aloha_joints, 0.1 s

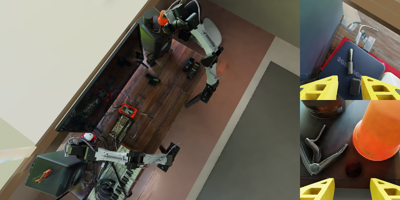R joints -12 122 144 -72 -1 -1, 507 -414 320, 63 -11 -77, -18 -98 -1, 38. L joints 25 142 140 -49 -6 -8, 559 589 160, 52 36 -77, 58 -82 1, 24. Camera 221 236 1251, 11 -17 -98, -83 -55 0
[0.431, 2.481, 2.445, -0.862, -0.099, -0.148, 0.26, -0.204, 2.129, 2.511, -1.262, -0.011, -0.011, 0.40]

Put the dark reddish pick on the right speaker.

[0.431, 2.481, 2.445, -0.862, -0.099, -0.148, 0.26, -0.203, 2.161, 2.847, -1.500, -0.008, -0.014, 0.53]
